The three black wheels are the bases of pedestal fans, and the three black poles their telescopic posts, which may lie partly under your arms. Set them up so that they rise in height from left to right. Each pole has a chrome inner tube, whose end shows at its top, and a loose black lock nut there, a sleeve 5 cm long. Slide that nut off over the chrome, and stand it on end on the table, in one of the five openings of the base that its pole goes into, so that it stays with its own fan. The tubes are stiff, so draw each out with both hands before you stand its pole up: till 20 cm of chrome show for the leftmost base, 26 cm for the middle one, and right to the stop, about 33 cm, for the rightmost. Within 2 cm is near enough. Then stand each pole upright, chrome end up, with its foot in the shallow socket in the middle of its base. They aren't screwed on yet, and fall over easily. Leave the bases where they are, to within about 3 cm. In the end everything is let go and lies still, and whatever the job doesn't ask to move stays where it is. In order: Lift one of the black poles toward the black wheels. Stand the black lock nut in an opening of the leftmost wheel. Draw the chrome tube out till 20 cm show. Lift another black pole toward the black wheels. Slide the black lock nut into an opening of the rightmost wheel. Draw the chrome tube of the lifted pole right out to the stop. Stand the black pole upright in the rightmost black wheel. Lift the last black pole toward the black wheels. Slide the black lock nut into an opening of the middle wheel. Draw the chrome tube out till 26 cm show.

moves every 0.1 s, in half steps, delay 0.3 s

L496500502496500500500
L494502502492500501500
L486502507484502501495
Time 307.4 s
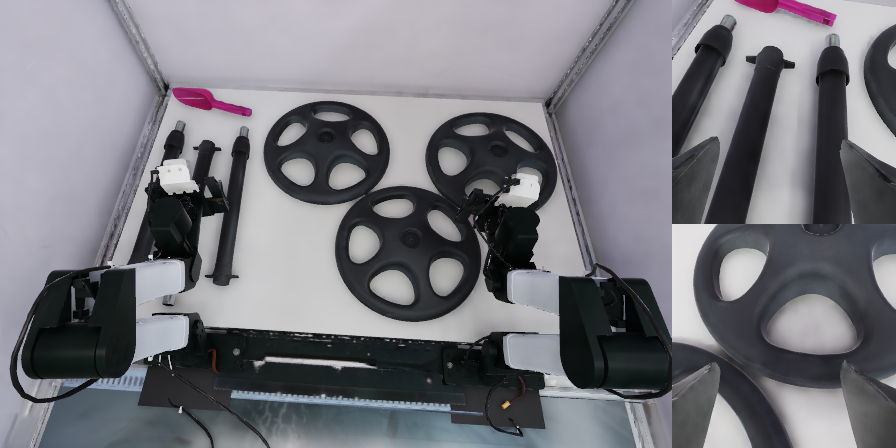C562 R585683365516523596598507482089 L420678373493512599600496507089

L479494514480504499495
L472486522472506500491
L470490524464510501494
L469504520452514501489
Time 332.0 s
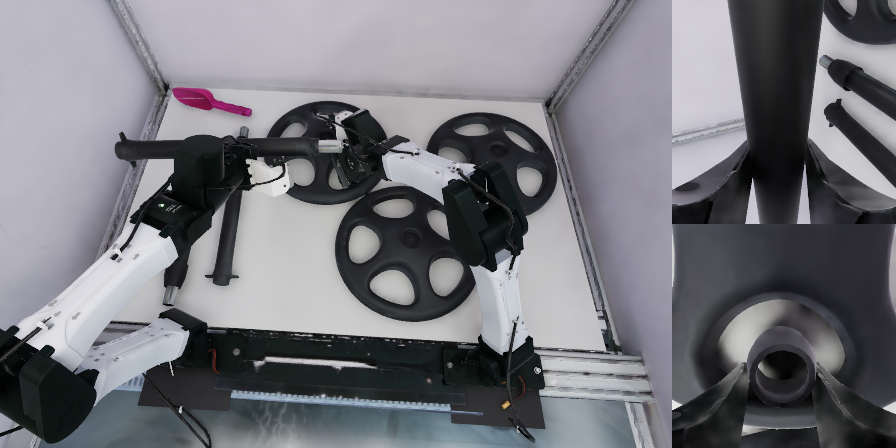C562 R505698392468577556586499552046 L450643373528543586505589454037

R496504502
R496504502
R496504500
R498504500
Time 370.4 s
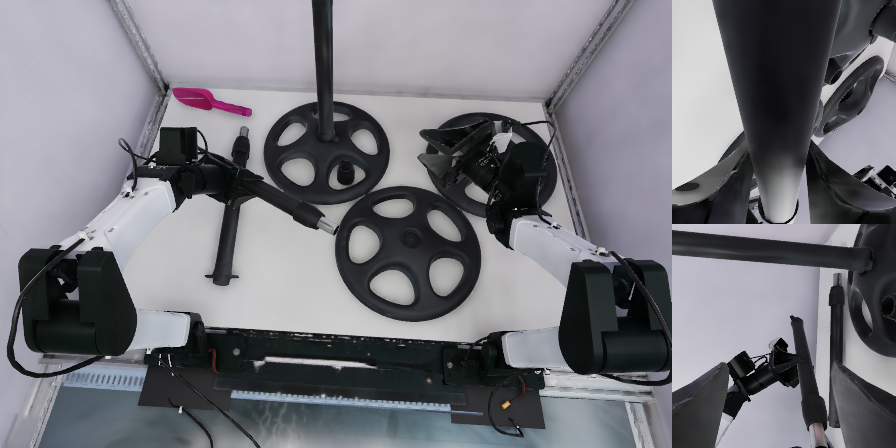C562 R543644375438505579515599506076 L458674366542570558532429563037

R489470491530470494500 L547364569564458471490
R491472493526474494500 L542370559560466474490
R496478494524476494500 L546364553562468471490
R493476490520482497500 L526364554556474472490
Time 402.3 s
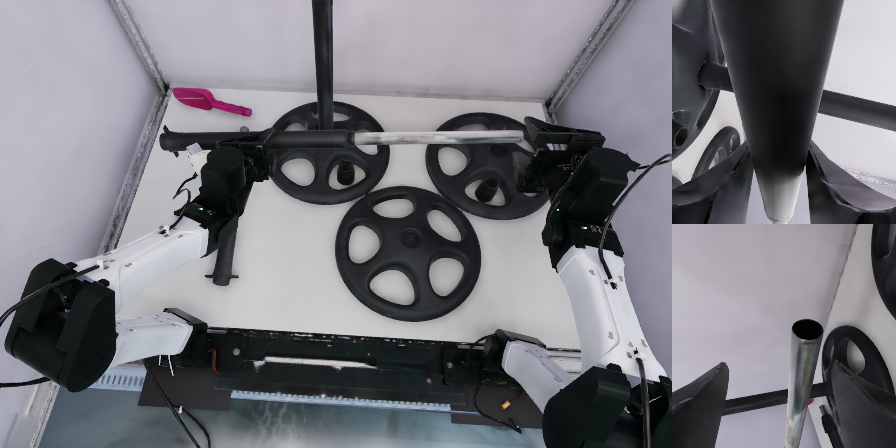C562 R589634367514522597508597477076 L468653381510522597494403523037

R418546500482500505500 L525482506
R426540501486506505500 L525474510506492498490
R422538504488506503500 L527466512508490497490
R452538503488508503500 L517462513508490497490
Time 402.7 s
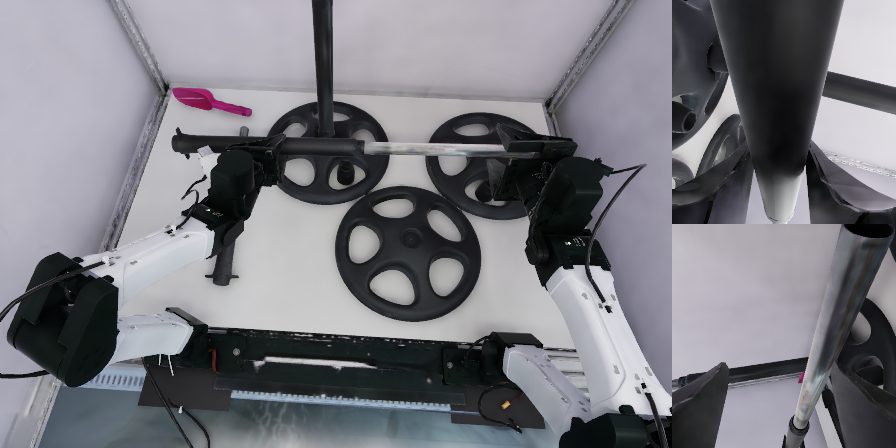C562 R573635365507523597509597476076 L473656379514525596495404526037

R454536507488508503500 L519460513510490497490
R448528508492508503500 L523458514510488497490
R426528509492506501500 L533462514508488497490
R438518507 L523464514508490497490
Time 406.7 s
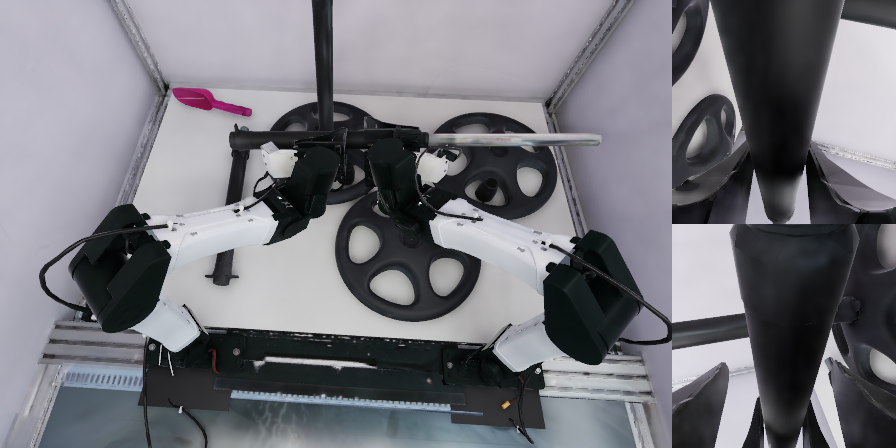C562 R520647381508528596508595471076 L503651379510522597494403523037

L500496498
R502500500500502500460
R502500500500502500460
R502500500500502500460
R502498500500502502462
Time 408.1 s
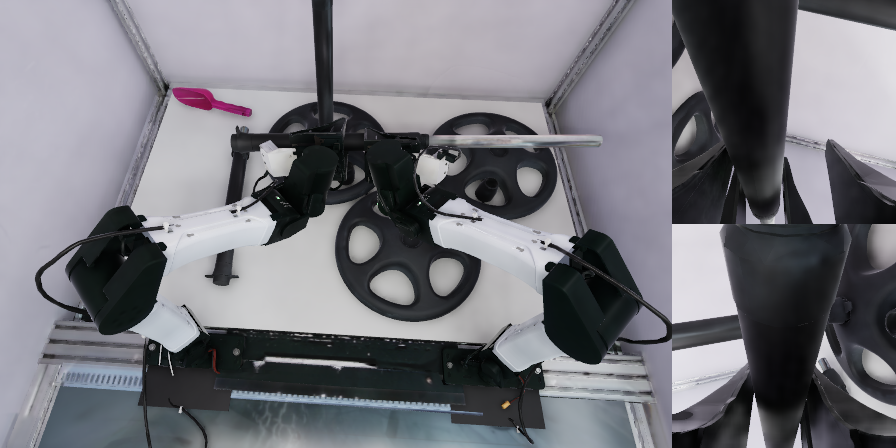C562 R520648381509530595508595469038 L503647379511520597490403521070

R500490502 L502520502497500508500
R500490502 L501518488497500508506
R500490502 L500514476497500508506
R500490502 L498508450497500508500
R498488502 L496502424497500508500
R506486504506500498490 L500498418497504508500
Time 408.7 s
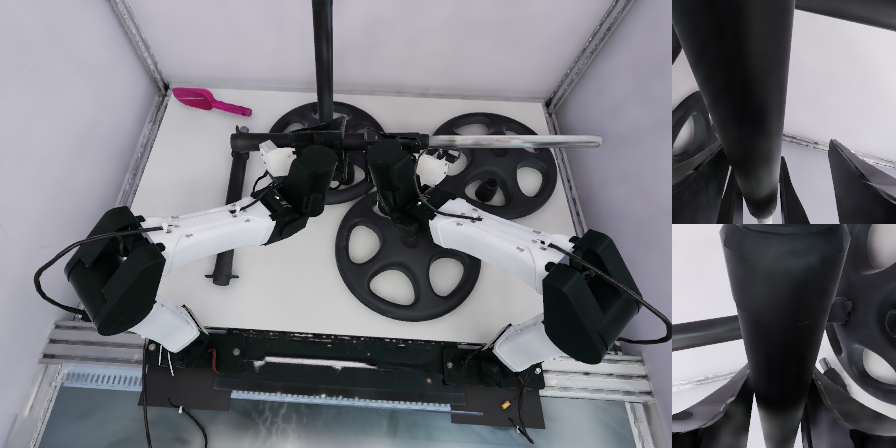C562 R520648381509530595508595469038 L503647379511519597490403520075

R514488505506500494490 L501502426497504508500
R533482510507498487490 L505538464493504521500
R549474514511498483490 L520572493488506531500
R570464519514498475490 L531582510489510535500
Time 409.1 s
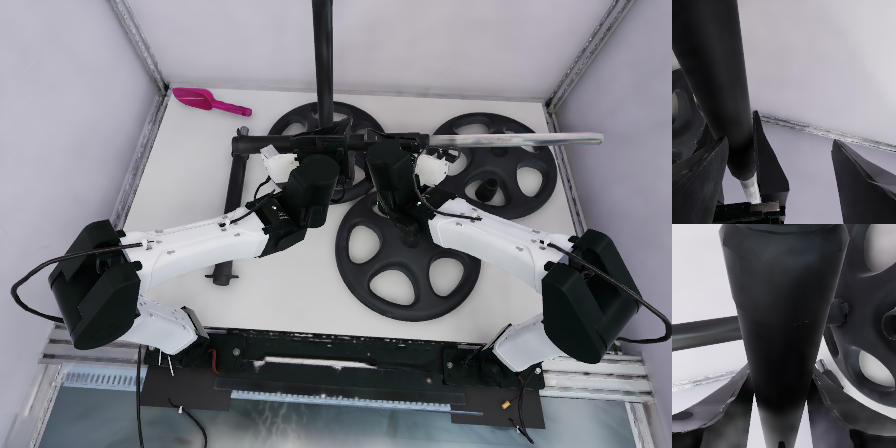C562 R520649381510530595512594469038 L506635368517512598483403515076

R578448518518492471490 L541576519491514535500
R555434510519490481490 L537566517490512531500
R551412510523486480490 L537556517492514529500
R547404513524484478490 L536554519492514529500
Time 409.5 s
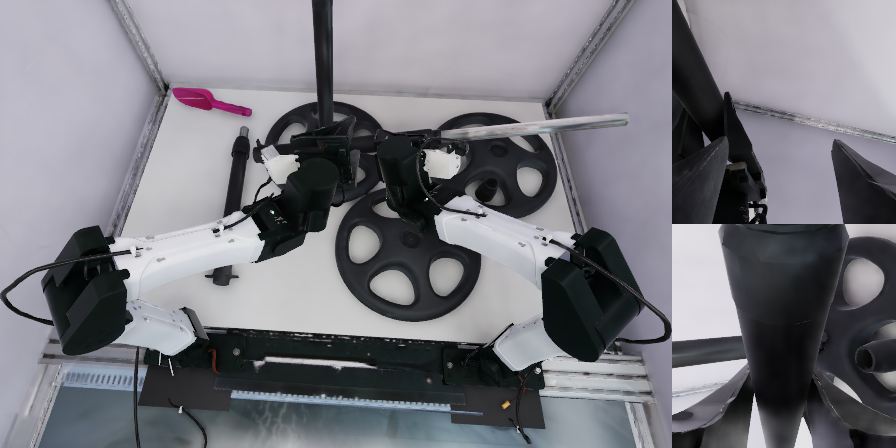C562 R531653384517531593527590465038 L509636368519512597486402514076

R543410513525482480490 L534558520492514529500
R551406514524484478490 L538562519492514529500
R551398516524482474490 L539566519492516529500
R543398513524480476490 L538564519492516529500
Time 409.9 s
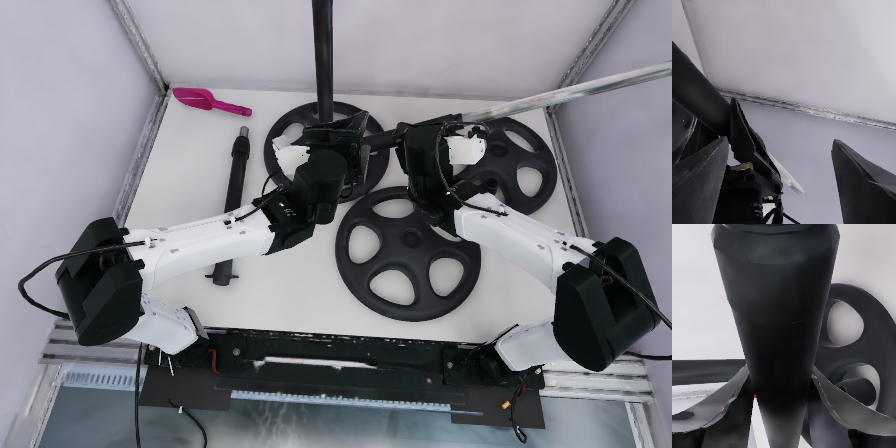C562 R541647387519527594542585468037 L514633370524510597488402513076

R541384515526478474490 L538562521494516529500
R541370519528478474490 L540560521494516529500
R536360519530478476490 L539560519494516529500
R539356519530478474490 L541562519492516529500
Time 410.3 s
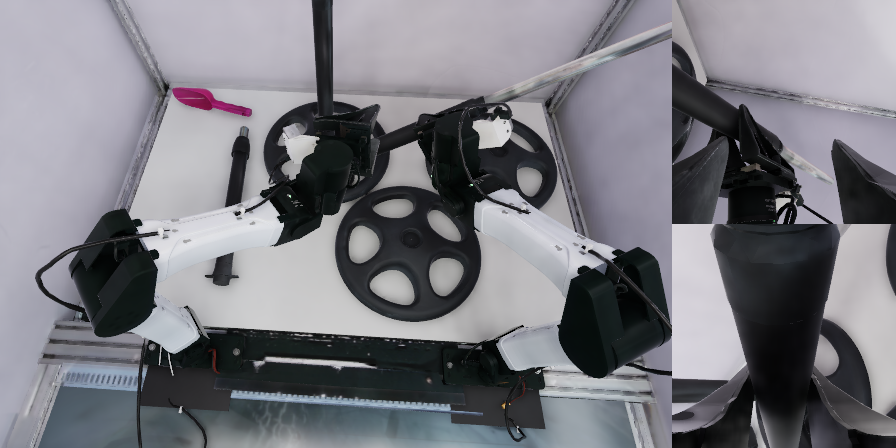C562 R552645390521524595557576468037 L518632373529509595491401512076

R541360515530476472490 L539564519492516529500
R539370511526476472490 L539566519492514527500
R541372511524474468490 L540570521492516529500
R541370511524474466490 L542572521492516529500
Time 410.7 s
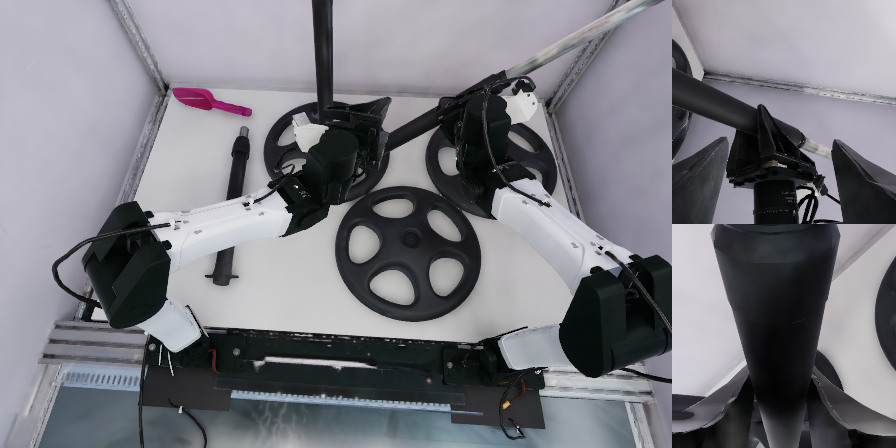C562 R561635394520518596569567474037 L524630375534507594493401510076

R533376512524474468490 L540570521492516529500
R535382513524472466490 L540566521494516529500
R537392517521472462490 L542568521492516529500
R531408518517472465490 L540572521492516529500
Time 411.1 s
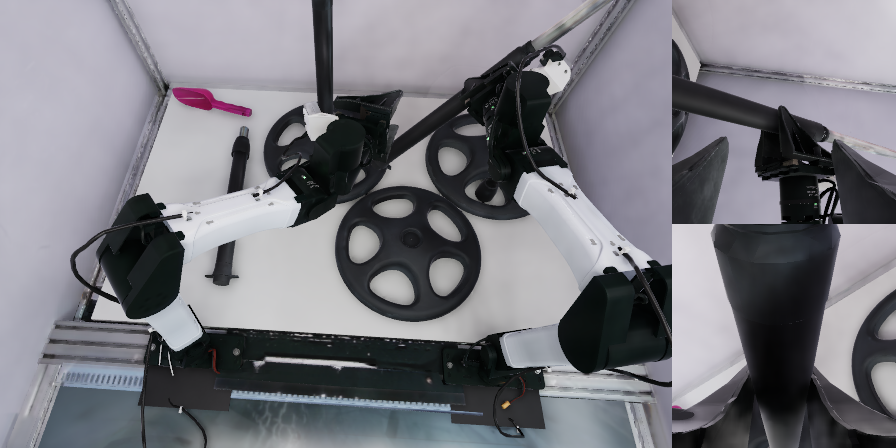C562 R572624397517513598580556478037 L528629378539505592495400508076

R536416521517472461490 L540574521492516529500
R538420521515470459490 L542580521490516531500
R527424518515472465490 L536582519490514529500
R533424518517472461490 L533582516490514529500
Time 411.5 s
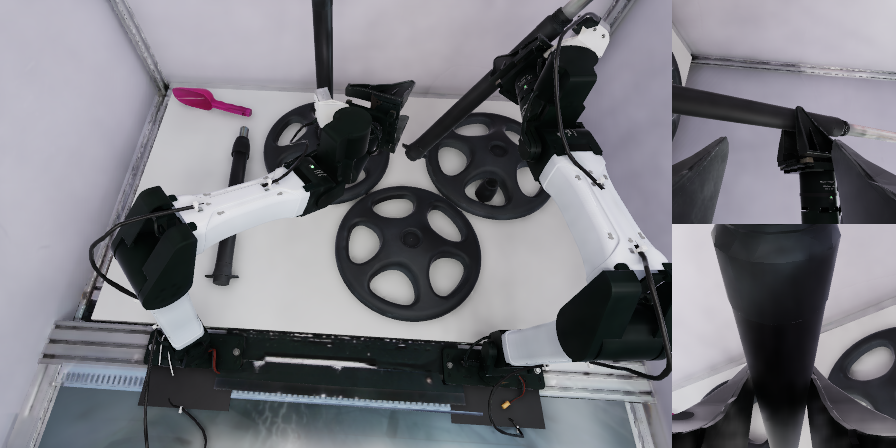C562 R583616400514508599589542483037 L533626381545503589496400505076

R531428516517472461490 L527588514488512531500
R527430514517470463490 L525588512488510529500
R525434512518474467490 L521588511486508529500
R515440509518474471490 L515592507486506529500
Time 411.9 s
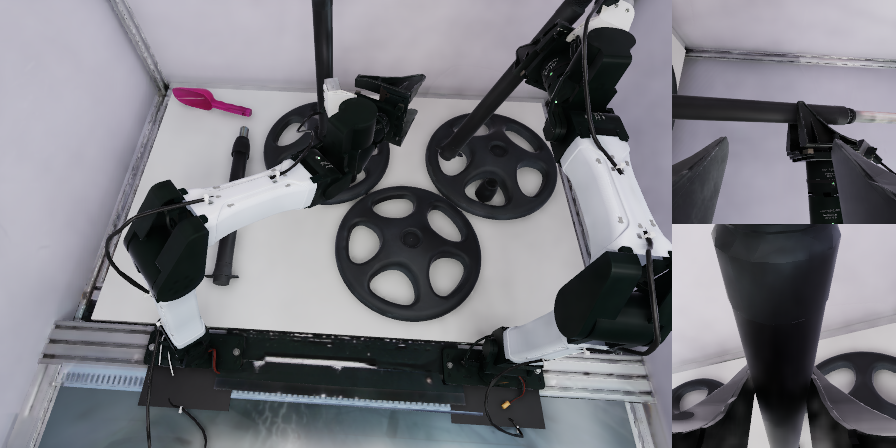C562 R592613404509508599596526489037 L537625383549501587497400503076

R505440508518476473490 L511594507486504529500
R498440506518476477490 L509594507486504527500
R494438502519480481490 L509594507484504527500
R494438500519480485490 L509594507484502527500
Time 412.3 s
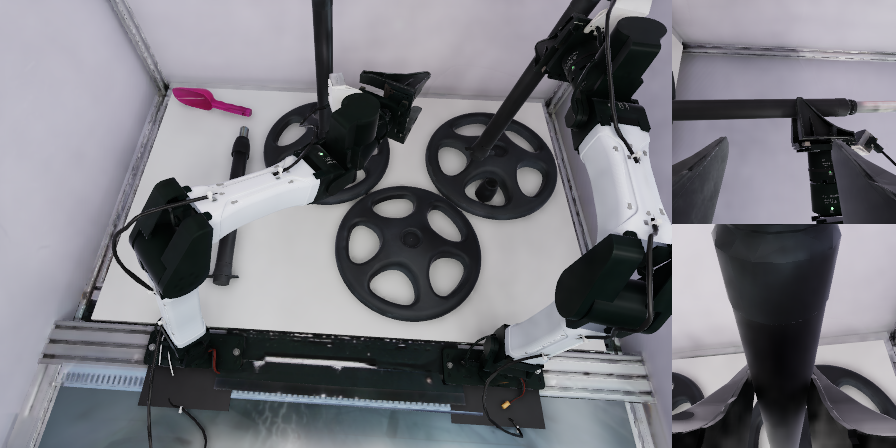C562 R600613407505509599599513494037 L539624383551501586498400502076

R494438500519482487490 L507588508486502525500
R496438500521482486490 L504566504489502521500
R496440502519484487490 L500538500493502513500
R496442500519484487490 L496516498496500506500
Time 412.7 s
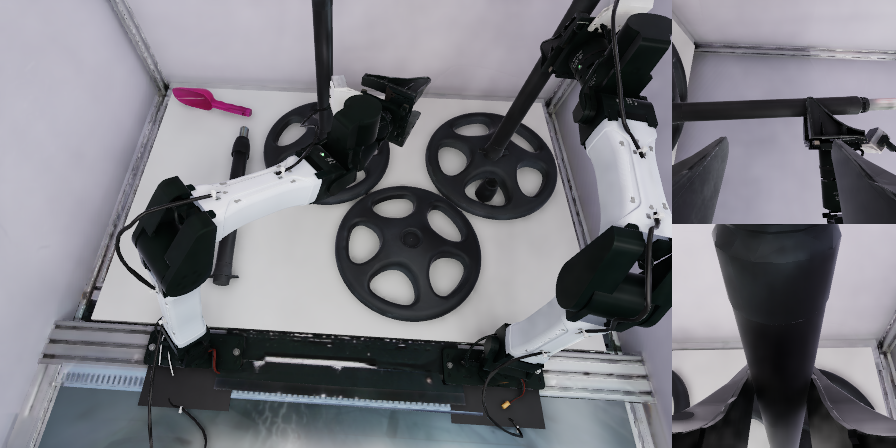C562 R602613407502509600600507497037 L540631384551507586505400506076

R490440501519484489490 L496504498
R484438497521484490490
R482438497522486492490
R480436495522486494490 L498496498
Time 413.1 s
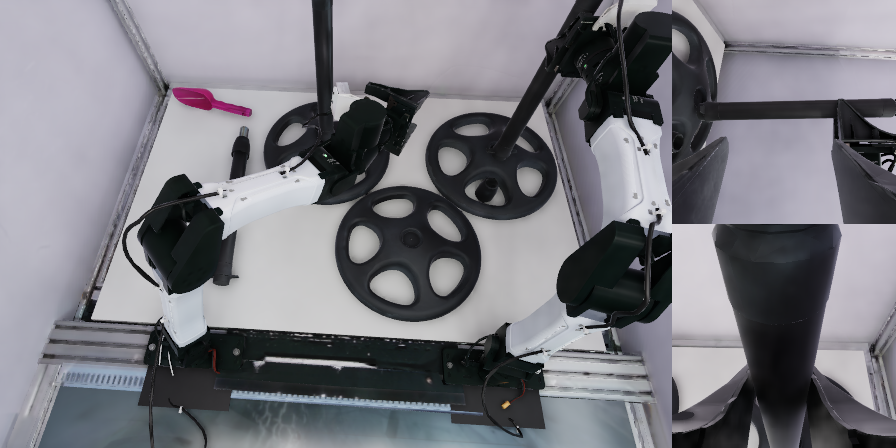C562 R605613408501509600600503499037 L540636384551513585511401509076

R480436495522486494490 L498496498
R480438497520486495490 L498496498
R482438497520488495490 L498496498
R488440497520490495490 L498496498
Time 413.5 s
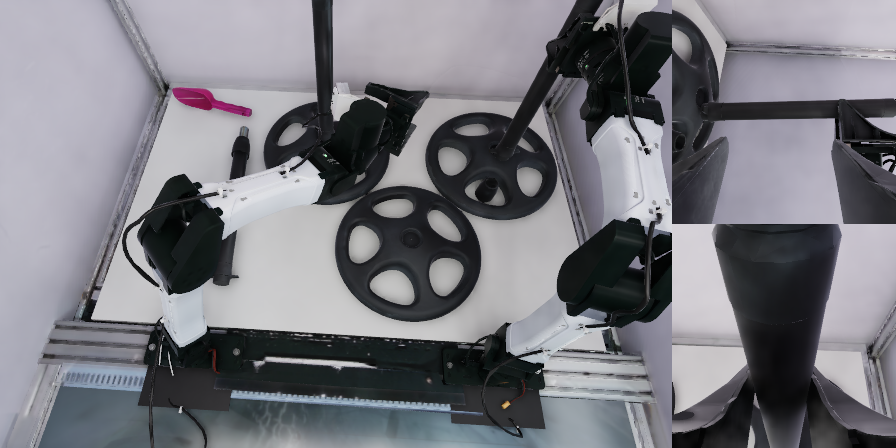C562 R604613408500509600600503500037 L539636384551513585511401509076

R492452497518494495490
R498468496512498497490 L498496500
R500480496506500500490 L498492500
R502490494 L498490500
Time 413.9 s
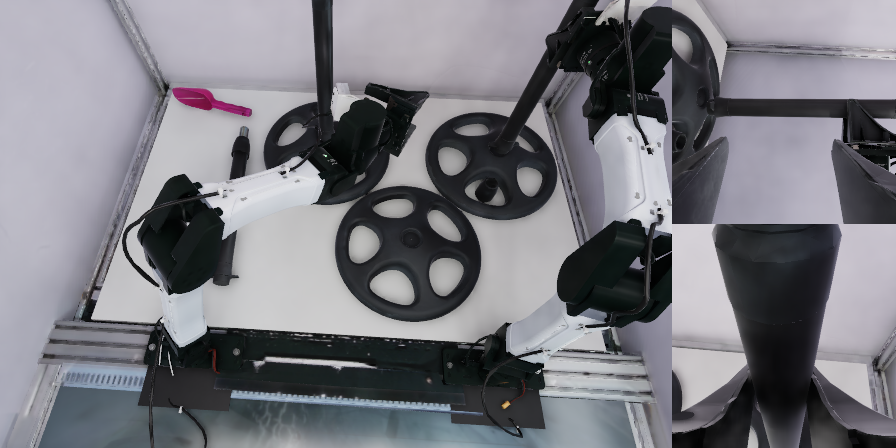C562 R602608408494504600600501506037 L539637384551514585512401509076

R502494494 L500490498
R502494494 L500492498
R500494494 L500492500
R500494494 L498492500
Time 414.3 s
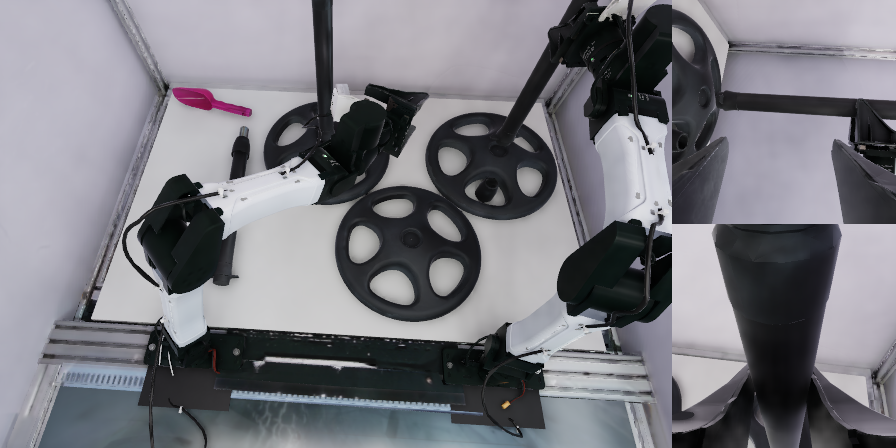C562 R602606409494501600600500506037 L539637384551514585512401509076

R500496496 L498492500
R500498496 L500492500
L500494500
R500504500 L498494500
R500506502 L498494500
R500506502 L498496500
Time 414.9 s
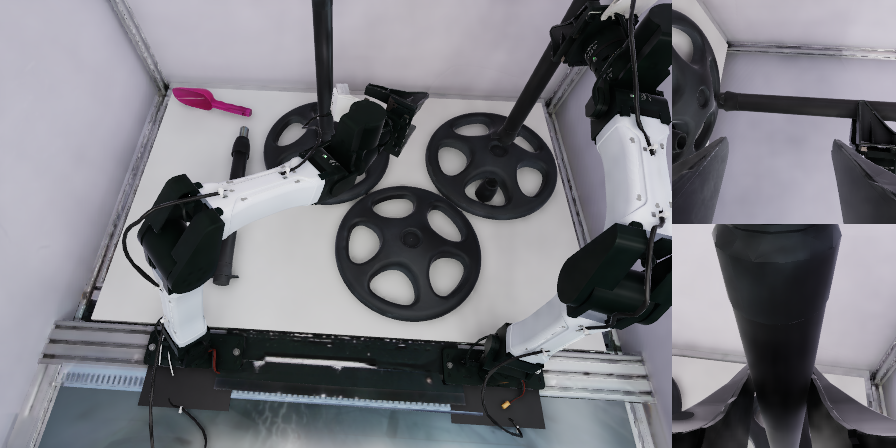C562 R602605408494500600600500506037 L539637384551513585511401509076

R500508502
R500508502
R500508502
R500508502
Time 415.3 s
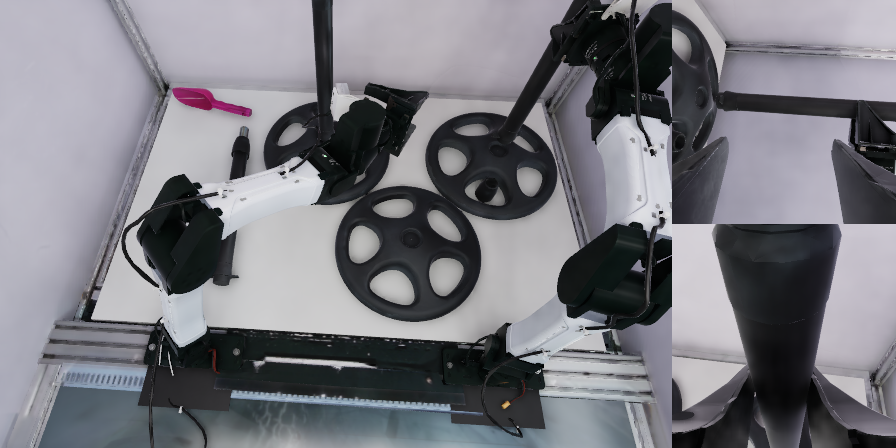C562 R602605408494500600600500506037 L539636384551513585511401508076

R500506502
R500504502
R500504502
hold
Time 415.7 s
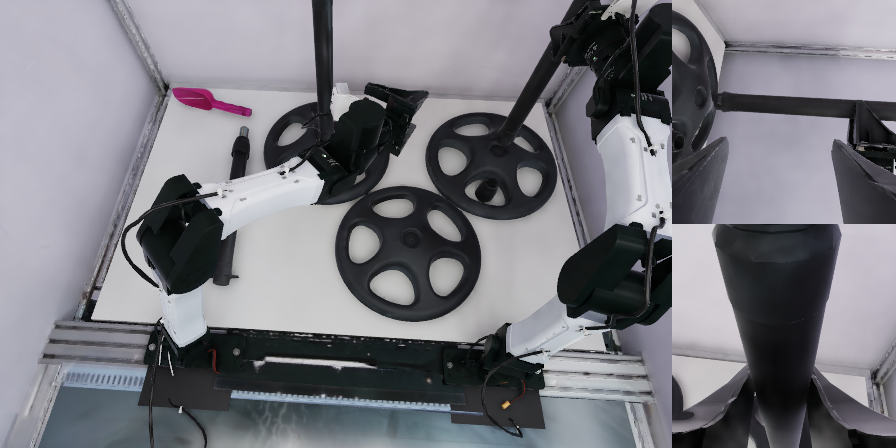C562 R602605408494501600600500506037 L539636384551513585511401508076

R502510500502500498490
R502518498504500498490
R502526496
R502532496
R502528496506500498490
R504516496508500497490
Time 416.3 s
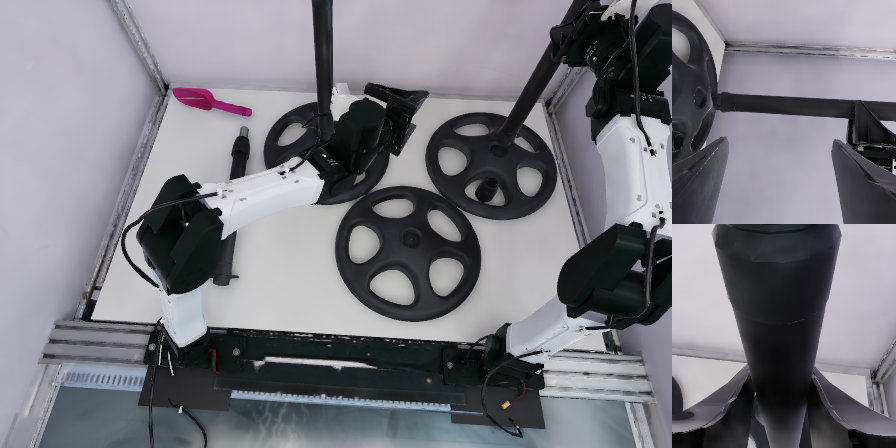C562 R602606408494501600600500506037 L539636384551513585510401509076

R502510494510500497490
R502506494510500497490
R501506492510500497490
R502502494508500497490
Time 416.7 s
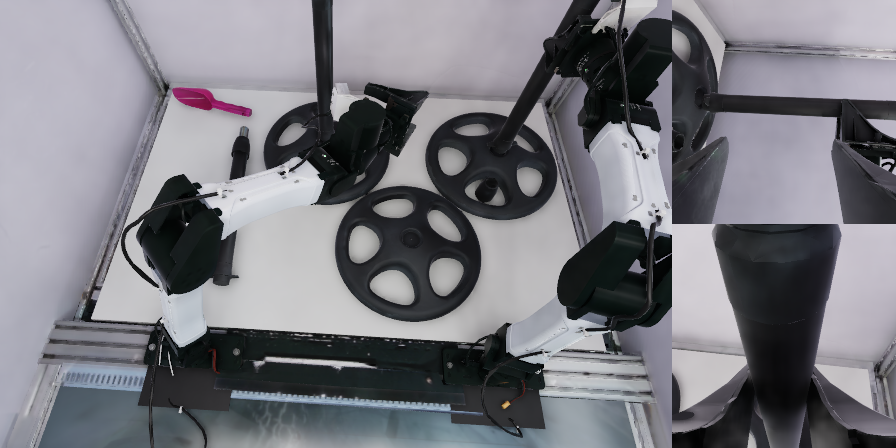C562 R602612408494502600600501506037 L539636384551513585510401509076

R502500494506500498490
R502498494506500498490
R502500494
R502498494
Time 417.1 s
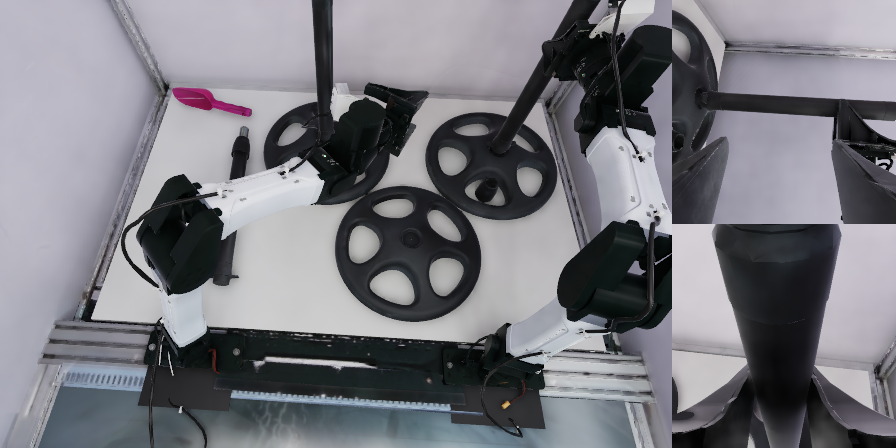C562 R602613408494500600600500506037 L539636384551513585510401509076

R502500494
R504500494
R504500496
hold
hold
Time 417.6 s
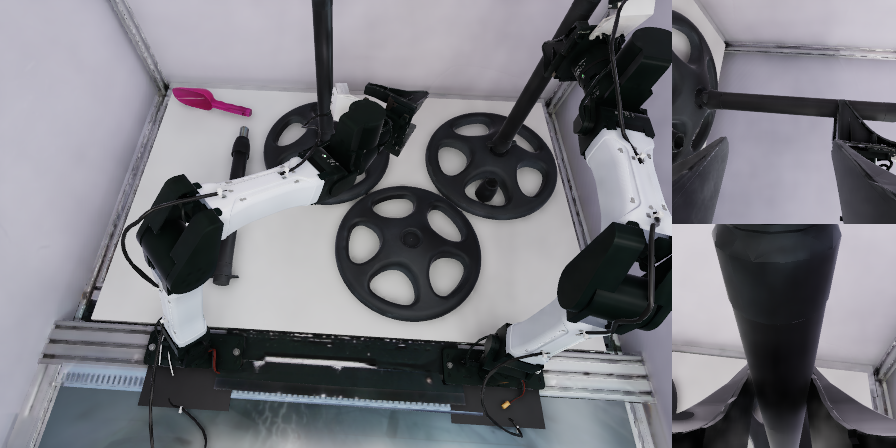C562 R602612407494499600600500506037 L539636384551513585510401509076

hold
R496502500
R498504500
R498504500
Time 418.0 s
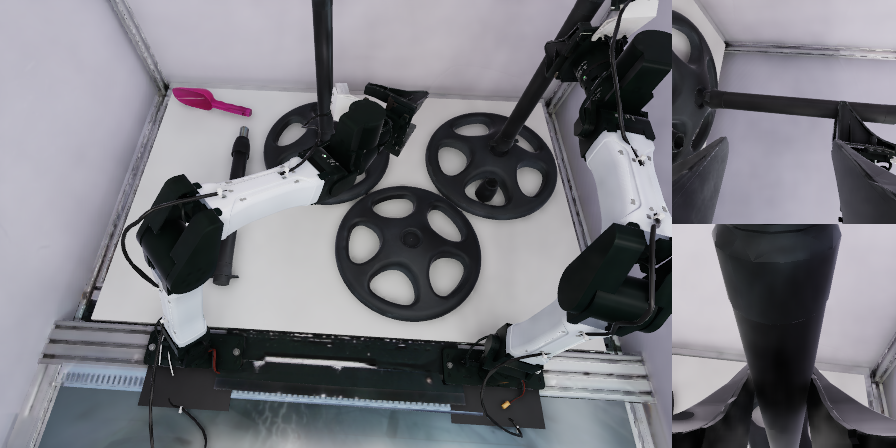C562 R603612407495497600600499505037 L539636384551513585510401509076

R498504500
R498504500
hold
R498510502
R496516502
R496518502
R496516502
R498512502
R498514502
R498516502
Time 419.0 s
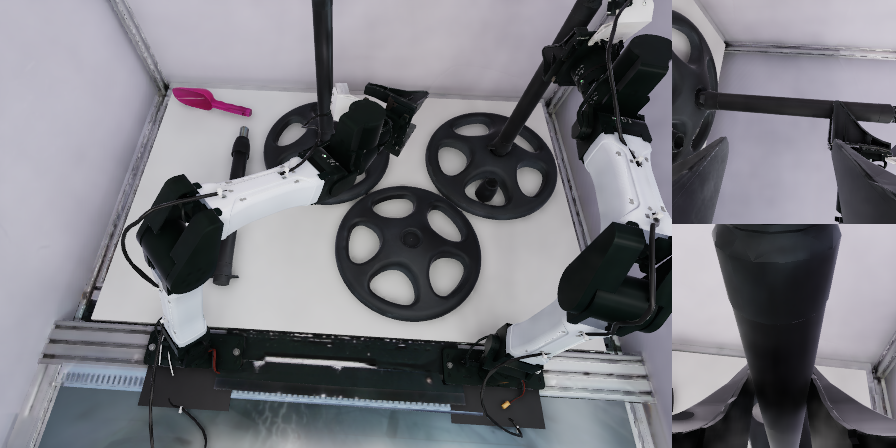C562 R603615407495499600600500505037 L539636384551513585510401509076

R498516504
R498516506
R498510506
R498510506
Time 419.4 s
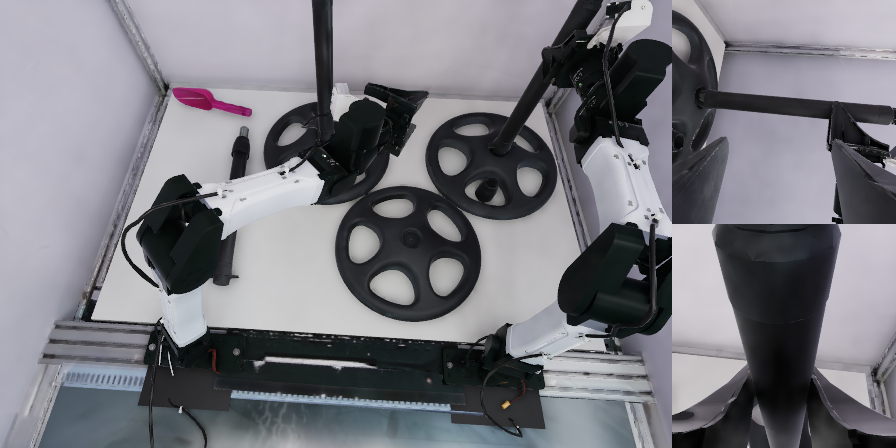C562 R603615406495497600600499505037 L539636384551513585510401509076

R498510504
R500510504
R500510504
R502508504
R502508504
R500508504
R500508504
R500508504
R502508504
R502508504
R500508504
R500506502
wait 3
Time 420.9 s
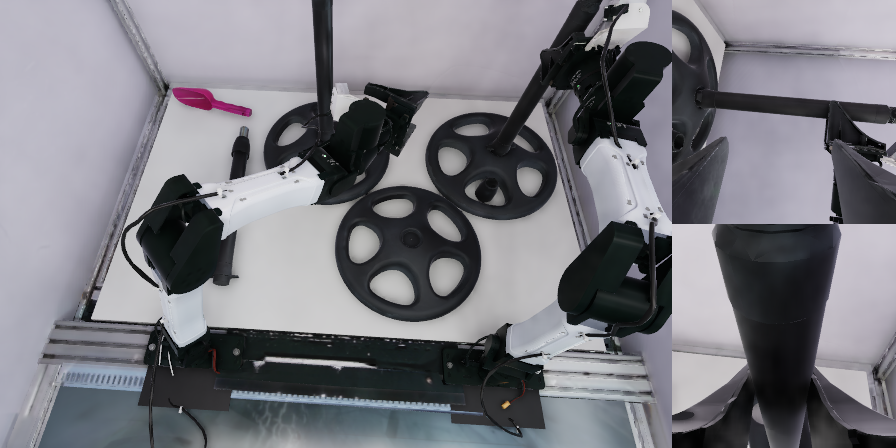C562 R603617407495498600600500505037 L539636384551513585510401509076

R500504500
R498508502
R498510502
R496512502
R496508502
R496504502
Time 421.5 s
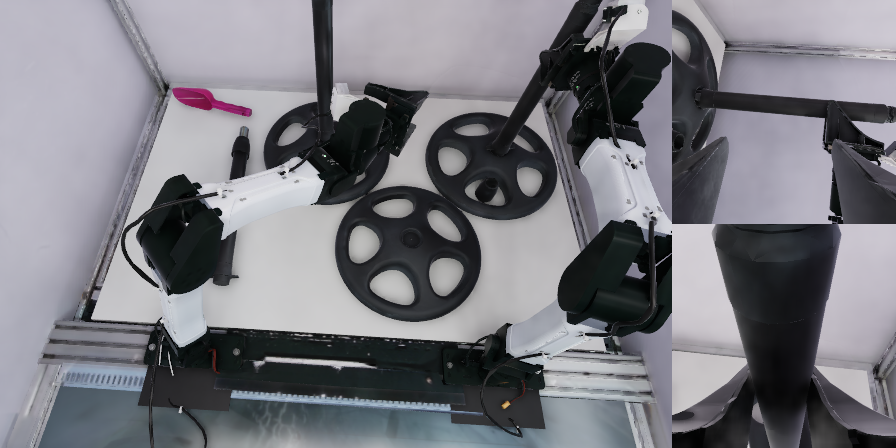C562 R603617407495498600600500505037 L539636384551513585510401509076

R496504502500500498536
R496504502500500500536
R496504502500500500534
R496524500492500503500
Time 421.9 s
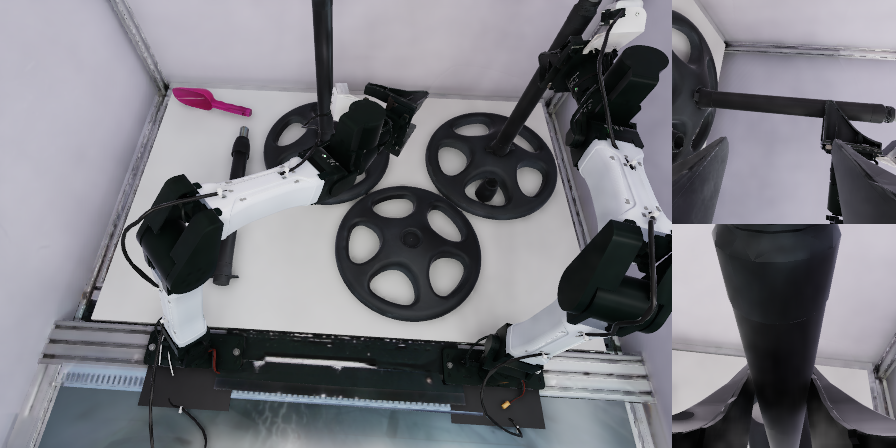C562 R603618407495497600600499505037 L539636384551513585510401509076

R496534500486500503500
R496536500486500505500
R498536500486500505500
R501534492486500505500 L494504498498502502500
